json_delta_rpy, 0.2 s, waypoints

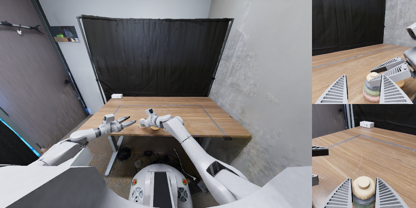R 388 149 72, 67 56 -50, 64 -77 0, 53. L 343 232 117, 75 -63 -20, -64 -77 0, 74. Base. Camera -235 26 588, 87 1 -49, 0 -100 -1

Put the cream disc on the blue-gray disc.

{"right": {"position": {"x": -2.8, "y": -1.8, "z": 3.3}, "rotation": {"roll": -0.1, "pitch": 0.1, "yaw": 0.0}, "grip": 0.56}, "left": {"position": {"x": -0.2, "y": -0.1, "z": -0.2}, "rotation": {"roll": 0.0, "pitch": 0.1, "yaw": -0.1}, "grip": 0.63}, "base": {"forward": -0.1, "left": 0.0, "turn_left": 0.0}}
